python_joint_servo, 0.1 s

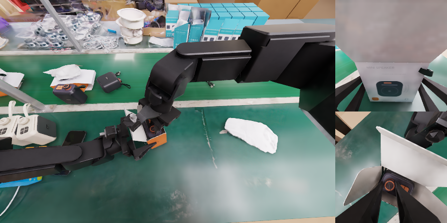R joints -76 12 92 -105 -75 46 64, 343 67 107, -32 27 -91, 65 76 0, 28. L joints 34 -62 -96 122 38 9 27, 349 91 63, 41 -91 0, -91 -41 1, 98. Torso joints 120. Base. Camera 220 25 425, 50 -1 -87, -1 -100 0
right.servo_j([-1.334, 0.213, 1.605, -1.835, -1.310, 0.804, 1.111])
right.gripper.move(0.028)
left.servo_j([0.587, -1.078, -1.667, 2.133, 0.663, 0.162, 0.474])
left.gripper.move(0.098)
torso.move(0.120)
base.move(0.000, 0.000, 0.000)

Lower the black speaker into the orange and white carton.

right.servo_j([-1.369, 0.213, 1.604, -1.847, -1.375, 0.778, 1.127])
right.gripper.move(0.029)
left.gripper.move(0.095)
